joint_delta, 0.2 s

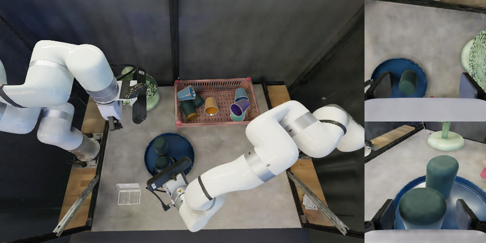R joints 25 49 3 104 -70 72 124, -112 139 113, 75 44 -50, 51 -86 1, 81. L joints 2 -38 -2 49 4 91 -2, 22 280 328, 7 11 -99, 99 8 8, 89. Camera -278 56 883, 43 -1 -90, -4 -100 -1

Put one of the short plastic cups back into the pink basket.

R499411513420524504515499
